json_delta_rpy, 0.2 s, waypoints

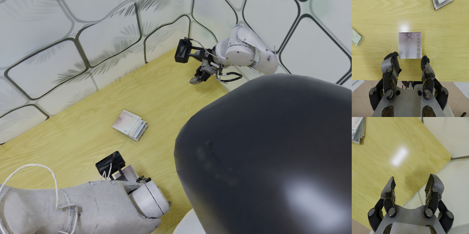R 509 -250 97, 38 34 -86, 67 -74 0, 83. L 288 119 122, 38 1 -93, 2 -100 0, 55. Camera 114 87 1049, 29 -19 -94, -55 -84 0

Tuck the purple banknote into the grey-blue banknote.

{"right": {"position": {"x": -0.8, "y": -0.3, "z": -0.1}, "rotation": {"roll": -0.2, "pitch": 0.5, "yaw": -0.8}, "grip": 0.70}, "left": {"position": {"x": 3.8, "y": -37.4, "z": 0.0}, "rotation": {"roll": -0.4, "pitch": 0.0, "yaw": 2.5}, "grip": 0.41}}
